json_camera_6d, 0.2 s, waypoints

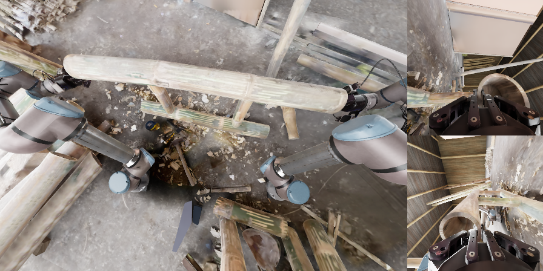R 543 -133 621, -99 11 -9, -5 28 96, 11. L -585 -321 707, 95 -31 -4, -13 -27 -95, 13. Camera 969, -2 -25 -97
{"right": {"position": [0.543, -0.133, 0.621], "rotation": [-0.133, -0.954, 0.267, -0.051, 0.276, 0.960], "gripper": 0.011}, "left": {"position": [-0.585, -0.321, 0.707], "rotation": [-0.284, -0.911, 0.298, -0.132, -0.271, -0.954], "gripper": 0.013}}

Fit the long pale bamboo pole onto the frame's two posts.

{"right": {"position": [0.543, -0.133, 0.621], "rotation": [-0.133, -0.954, 0.267, -0.051, 0.276, 0.960], "gripper": 0.040}, "left": {"position": [-0.585, -0.321, 0.706], "rotation": [-0.284, -0.911, 0.298, -0.132, -0.271, -0.953], "gripper": 0.039}}
